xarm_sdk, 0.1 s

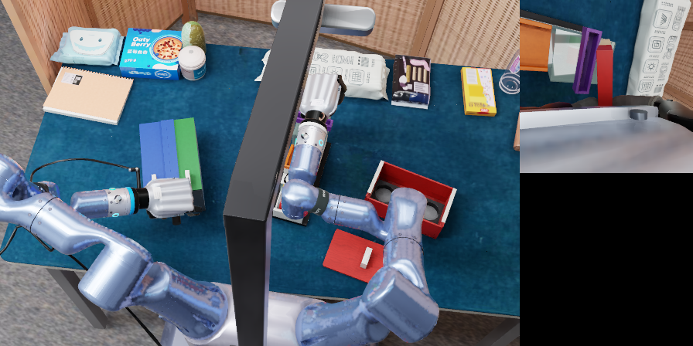R 530 -64 252, 42 -2 -91, 90 10 42, 9, tips -22 90 130, -27 118 129, -29 83 76, -47 87 73, -63 88 64. L 260 231 127, -7 -2 -100, 29 -96 0, 43, tips 33 77 135, 38 139 133, 36 85 76, 53 87 71, 71 91 66. Camera -339 -48 1463, 48 7 -87, 15 -99 0
right.set_servo_cartesian([529.8, -63.6, 252.1, 155.2, 3.5, 94.8])
right.set_gripper_position(78)
right.move_thumb(-22.2, 89.5, 129.9)
right.move_index(-26.9, 117.8, 128.7)
right.move_middle(-29.3, 83.4, 76.3)
right.move_ring(-47.2, 86.7, 73.0)
right.move_little(-63.5, 88.0, 64.3)
left.set_servo_cartesian([259.7, 231.4, 126.6, 179.9, 4.5, 16.8])
left.set_gripper_position(374)
left.move_thumb(32.9, 76.8, 135.4)
left.move_index(38.1, 139.0, 133.3)
left.move_middle(35.8, 84.6, 76.3)
left.move_ring(53.0, 86.9, 71.3)
left.move_little(70.5, 91.0, 65.7)

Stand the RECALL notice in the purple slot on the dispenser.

right.set_servo_cartesian([529.0, -63.1, 251.2, 158.0, 4.5, 91.1])
right.set_gripper_position(0)
right.move_thumb(-22.2, 89.2, 130.0)
right.move_index(-26.9, 117.9, 128.8)
left.set_servo_cartesian([256.9, 236.4, 125.3, 180.3, 4.2, 16.8])
left.set_gripper_position(348)
left.move_thumb(32.9, 76.7, 135.5)
